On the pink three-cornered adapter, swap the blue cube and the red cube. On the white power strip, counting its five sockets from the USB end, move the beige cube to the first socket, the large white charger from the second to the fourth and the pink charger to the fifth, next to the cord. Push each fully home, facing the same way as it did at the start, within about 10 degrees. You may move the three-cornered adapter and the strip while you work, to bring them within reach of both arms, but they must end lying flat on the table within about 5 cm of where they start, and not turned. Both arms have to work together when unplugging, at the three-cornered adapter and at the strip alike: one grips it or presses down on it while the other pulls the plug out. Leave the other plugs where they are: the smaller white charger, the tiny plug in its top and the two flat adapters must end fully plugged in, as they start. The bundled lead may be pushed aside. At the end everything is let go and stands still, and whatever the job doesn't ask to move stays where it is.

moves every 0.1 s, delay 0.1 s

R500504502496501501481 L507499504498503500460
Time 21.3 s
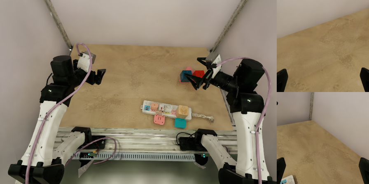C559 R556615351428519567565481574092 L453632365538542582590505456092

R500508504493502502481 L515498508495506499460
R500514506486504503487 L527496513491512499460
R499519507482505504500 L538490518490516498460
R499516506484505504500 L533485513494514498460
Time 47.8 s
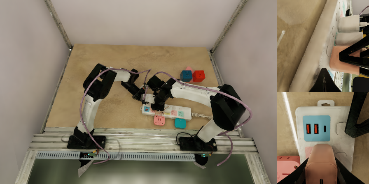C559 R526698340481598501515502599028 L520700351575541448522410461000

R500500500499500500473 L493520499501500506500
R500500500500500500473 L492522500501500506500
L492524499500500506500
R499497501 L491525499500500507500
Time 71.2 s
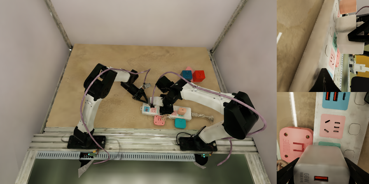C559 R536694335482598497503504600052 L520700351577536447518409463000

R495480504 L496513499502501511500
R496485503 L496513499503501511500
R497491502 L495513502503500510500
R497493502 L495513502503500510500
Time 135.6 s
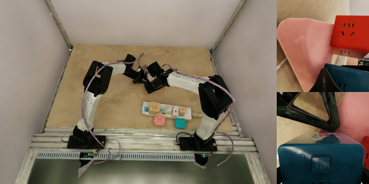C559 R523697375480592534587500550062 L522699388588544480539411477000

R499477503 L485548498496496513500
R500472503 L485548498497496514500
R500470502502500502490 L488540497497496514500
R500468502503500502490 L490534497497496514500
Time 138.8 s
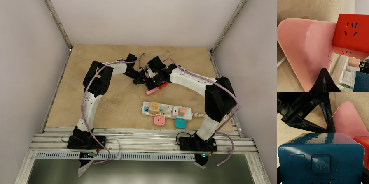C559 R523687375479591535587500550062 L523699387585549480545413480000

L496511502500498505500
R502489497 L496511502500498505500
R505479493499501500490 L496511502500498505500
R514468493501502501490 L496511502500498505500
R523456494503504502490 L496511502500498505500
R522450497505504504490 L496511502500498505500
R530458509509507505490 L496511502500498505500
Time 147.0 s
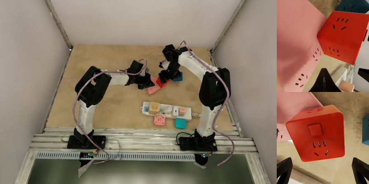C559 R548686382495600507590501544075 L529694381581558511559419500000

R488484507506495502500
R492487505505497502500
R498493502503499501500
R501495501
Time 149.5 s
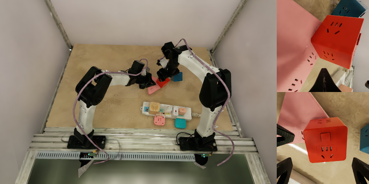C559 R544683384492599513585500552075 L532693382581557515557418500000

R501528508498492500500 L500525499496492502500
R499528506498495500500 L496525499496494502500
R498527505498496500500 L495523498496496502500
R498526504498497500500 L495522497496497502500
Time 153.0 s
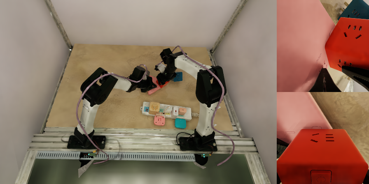C559 R544697387491599510580502560061 L534701382582553522554416501000

R500499501501500500460 L479544490495500505500
R500499501501500500460 L477548489493499507500
R500499501501500500460 L475552489492498509500
R500497501 L475553489491497510500
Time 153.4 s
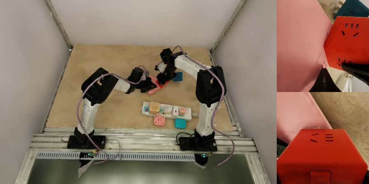C559 R544697387491599510580502560060 L534701382586547522548413497000

R500495502 L473556489490497512500
R500493502 L473556489489496513500
R500491503 L473556489488496515500
R500488503 L473556489488495516500
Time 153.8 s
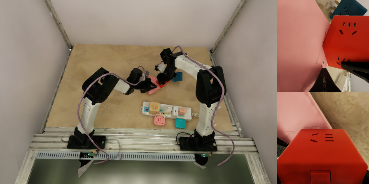C559 R544697387491599510580502560060 L534701382588542521545411493000

R500486503 L473556489488495516500
R500483502 L473556489488495516500
R500480502 L473556489488495516500
R501476501 L473556489487495516500
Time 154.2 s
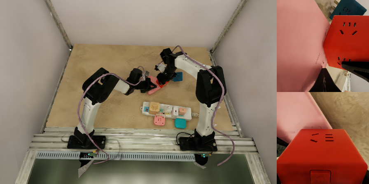C559 R544696387491599510580502559060 L534701382588542521544411493000

R501471501 L473556489487495516500
R501471501 L478547490487495517500
R501474500 L481540491487495517500
R501477501 L484535492487495517500
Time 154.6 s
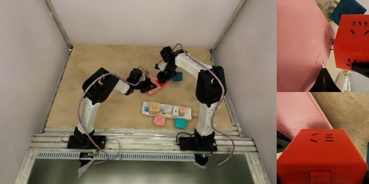C559 R544693386491599509580502559060 L534701382588542521544411493000

R501478501 L485533491487495517500
R501478501 L486530492488495516500
R501479501 L487527493490494515500
R502480500 L487524495491494514500
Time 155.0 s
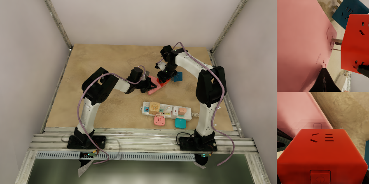C559 R544692387491599509580502559060 L534701382587545520547412496000

R502480500 L488522496491494513500
R502480500 L490519496492495512500
R502480500 L491517496492496511500
R502481500 L491516496493496510500
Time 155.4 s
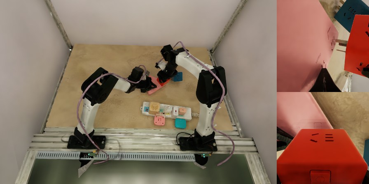C559 R544691386491599509580502559060 L534701382585548520550413499000

R502482500 L491516497494496510500
R501483500 L491516497494496509500
R501483501 L491516496495496509500
R501484501 L491516497495496509500
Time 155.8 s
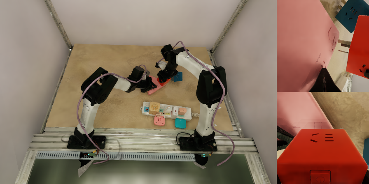C559 R544690386491599509580502559060 L534701382584550519551414500000

R501485501 L491516497495496508500
R501490500 L491516497495496508500
R501496499 L491516497495496508500
R500502499 L491516497495496508500
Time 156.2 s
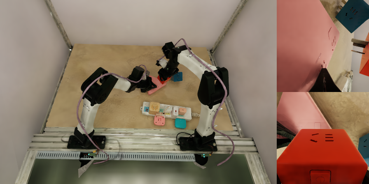C559 R544685387490599512581501559060 L534701382584550520551414500000

R500504500 L491516496495496508500
R500504501 L491516497495496508500
R500504501 L491516497495496508500
R500503501 L491516497495496508500
R500503501 L491516497495496508500
R500503501 L491516496495496508500
R500503501 L491516497495496508500
R499503501 L491516497495496508500
R499503501 L495506498495496508500
R499503501 L499496500495496508500
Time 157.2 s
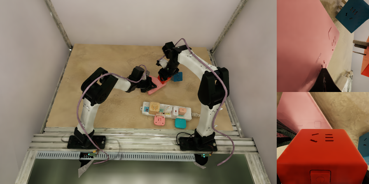C559 R545685386490599511581501559060 L534701382584550520551414500000

R499503500 L499488500495496508500
R500503500 L499481500496497507500
R500504500 L491475498498498504500
R500503500 L483468498
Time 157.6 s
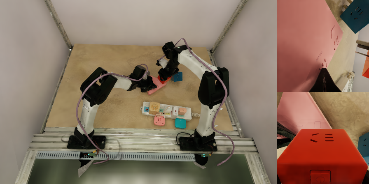C559 R545685386490599511581501559060 L533701381580557518557418506000

R495500496 L475459497
R490495492 L470451497505499498500
R487492489 L470444503508499496500
R478492482499501500490 L471436508511500494500
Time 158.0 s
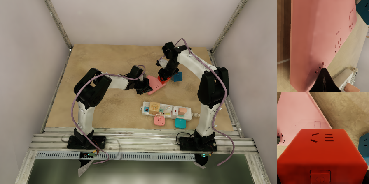C559 R544686386491599511580501559060 L524701375575565513564424515000

R468492474 L475428510514502491500
R473492477 L489429513517503489500
R473492475499502501490 L492425513518505487500
R481494478499504500490 L493426511518505486500
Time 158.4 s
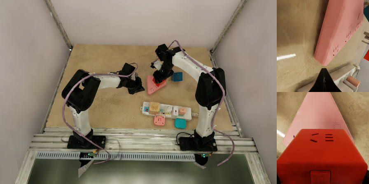C559 R535686382490599509579502561060 L512696373571570513567429521000

R484496479499504500490 L490427510518505487500
R486497480499503500490 L490428511518505487500
R490498482 L495430512519505487500
R495500485500503499490 L499435512519506487500
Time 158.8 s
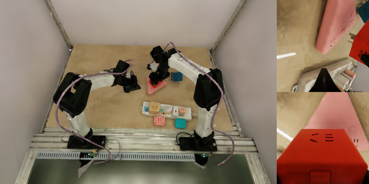C559 R530686378489599508580504560060 L506689372571569513566428521000

R498501488 L501439513518505487500
R499501490 L503441513519505487500
R499500493 L504441514519505487500
R499498494 L507443515520505487500
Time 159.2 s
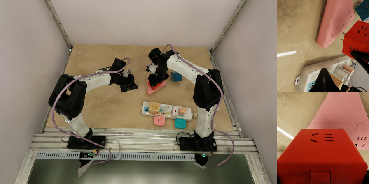C559 R529688376490599507581504559060 L502686370571569511566428522000

R499499494 L509445516520505487500
R498501493 L511447518520504487500
R498502493 L512447518520504487500
R498502493 L512447518520504487500
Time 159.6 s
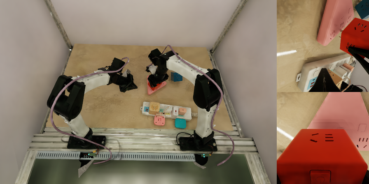C559 R529689376490599507581504559060 L501685370571569511566428521000

R498499494 L512447519520504487500
R499498494 L511450519519503488500
R499497494 L511458519517502490500
R500497494 L510469518514502492500
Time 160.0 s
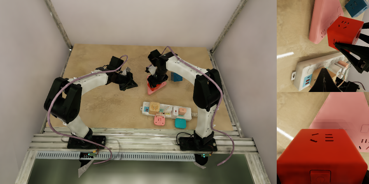C559 R529690376490599507581504559060 L502679370575564513563424516000

R500497494 L508479516511501495500
R500497493 L506488512508500497500
R500495494 L503494508504499499500
R500493497 L501498504
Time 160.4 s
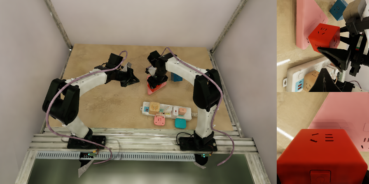C559 R529691375491599507581503559060 L504673374579558518558419507000

R500492501 L500500502
R501496501 L500502501
L499503500
R501503500 L499503500
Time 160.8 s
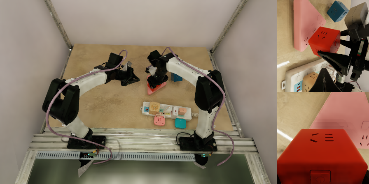C559 R528688374490599510581503558060 L504672374580557519558418505000

R501502500 L499503500
R500502500 L499503500
L500503500
L500503499
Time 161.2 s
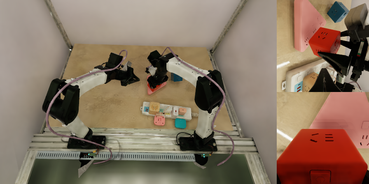C559 R528689374490599509581502558060 L504672375579558519558419505000

L500502499
L500502499
L500502499
L500502499
R500503500 L500502499
R499504500 L500502499
R498505499 L500502499
R497507499
R496508498
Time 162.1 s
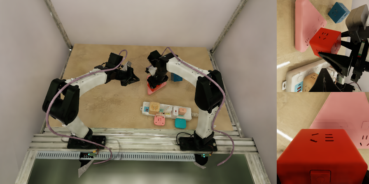C559 R528689374490599510581502558060 L504672375579558520558419506000

R496509498
R495509497
R495509497
R496509497
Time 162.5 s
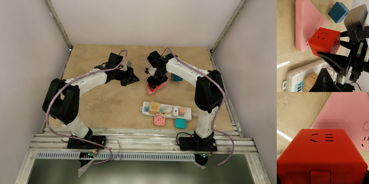C559 R528689374490599510581503558060 L504672375579558520558419506000

R497508498
R498508498
R498507499
R499507498
R499507498
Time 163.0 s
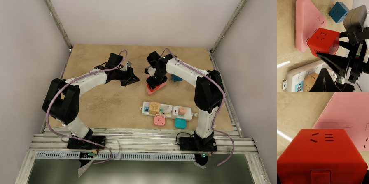C559 R527690374490599510581503558060 L504672375579558519558419507000

R500506499
R500504499
hold
hold
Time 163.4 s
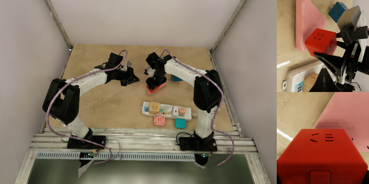C559 R527692374490599509581503558060 L504672375579558519558419507000

hold
hold
hold
R499499500
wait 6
R500500501
R500502501
R500503500
R499504500
R499507501
R500509501
R500513501
R500515501
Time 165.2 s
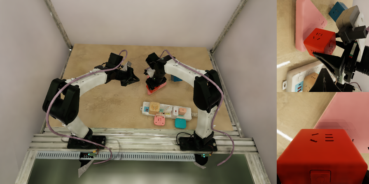C559 R527692374490599509581503558060 L504672375579558519558419507000

R500513501
R500512502
R500511502
R500512502
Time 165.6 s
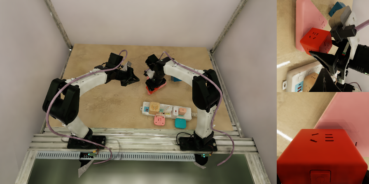C559 R526695374490599509581503558060 L504672375579558519558419507000

R500514502
R500515502
R500515502
R500514501
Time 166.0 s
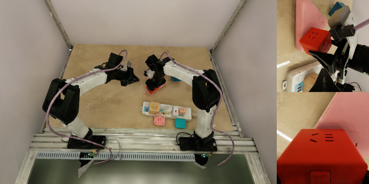C559 R526696374490599509581502558060 L504672375579558519558419507000

R500513502
R500510501
R500510501
R500510501
R500510501
R500510501
R500510501
R500510501
R500510501
R500510501
R500510501
R501506501500500500515
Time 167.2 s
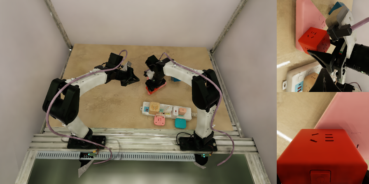C559 R526697374490599510581502558060 L504672375579558519558419507000

R501503501500500500515
R501503501500500500514
R501503500
R503493498
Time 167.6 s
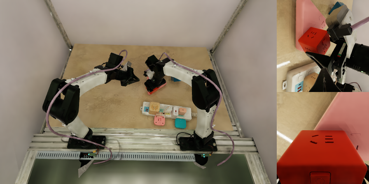C559 R526697374490599510581502558073 L504672375579558519558419507000

R504483497
R506465495
R507447494
R516439499504503502500
R527439502508506504500
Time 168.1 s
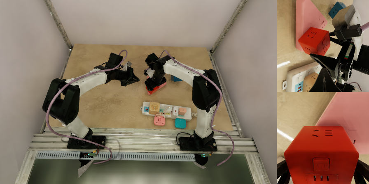C559 R526693374491599508581502558073 L504672375579558519558419507000

R541455507512511505500
R549472514515514505500
R542490512511512503500
R537496519513512505500
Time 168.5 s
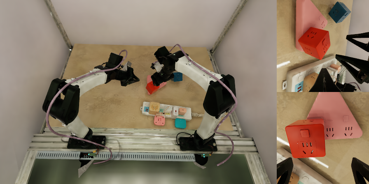C559 R536679375488597519586501551073 L504672375579558519558419507000

R534494525517512507500
R529492522516510507500
R534487526519512507500
R533485530522512508500
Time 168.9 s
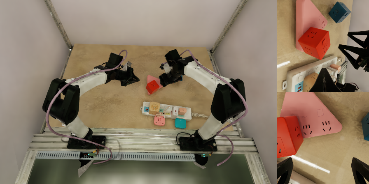C559 R547682378488595529591499541073 L504672375579558519558419507000

R528489524518510507500
R532495525518512507500
R531497527520511507500
R529500524519510507500
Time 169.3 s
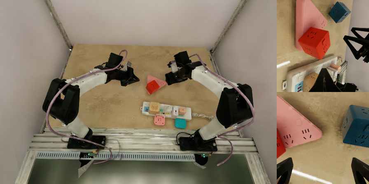C559 R555683383487590542595499531073 L504672375579558519558419507000

R529501523518510506500
R522496524518508506500
R518495522517507506500
R516495519515506505500
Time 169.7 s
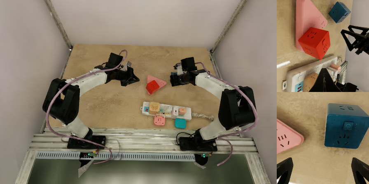C559 R564689385489585552598499522073 L504672375579558519558419507000

R513492518514505505500
R509489515512503504500
R508490514511502504500
R507491512509502504500
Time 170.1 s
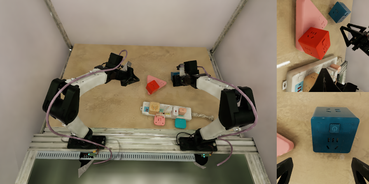C559 R568691388490581558598499517073 L504672375579558519558419507000

R508493510509502504500
R509495509508502504500
R509497508508502504500
R507495508507502503500
